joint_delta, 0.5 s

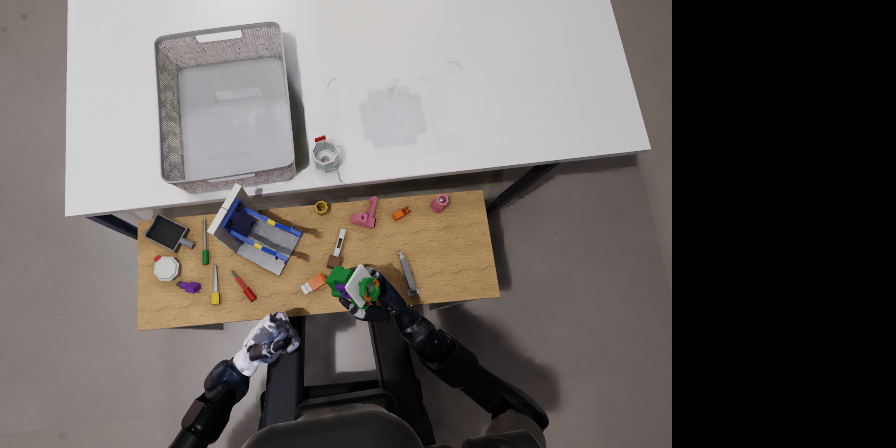R joints 0 -24 40 -20 15 -19 -13, 281 -41 166, -4 75 66, 96 -15 23, 17, tips -54 92 159, -59 131 171, -48 91 112, -66 101 104, -85 106 97. L joints 5 28 -40 -4 -71 -8 -36, 226 80 121, -12 -53 84, 85 -50 -19, 24, tips -5 96 162, -6 147 169, 13 109 112, 26 107 111, 47 108 113. Camera 208 -24 1061, 22 -3 -97, -16 -99 -1

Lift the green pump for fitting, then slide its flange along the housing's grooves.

R500500500500500500500483t500500500i500499500m500500500 L532555554439669512599506t500500500i500500500
